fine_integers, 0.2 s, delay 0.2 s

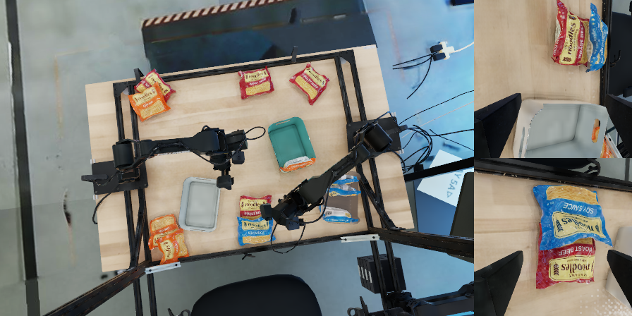R -233 -61 128, -23 38 -89, 2 92 39, 79. L -84 85 154, -55 -17 -82, -84 6 54, 79. Camera -209 74 1448, 15 -2 -99, -15 -99 0
-23331,-6136,12805,458,-28515,-5809,7871,-8396,8478,15435,18136,-18273,-3710,7911

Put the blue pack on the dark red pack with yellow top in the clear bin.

-25332,-5120,11833,206,-28454,-6598,7955,-8396,8480,15440,18139,-18275,-3717,7980
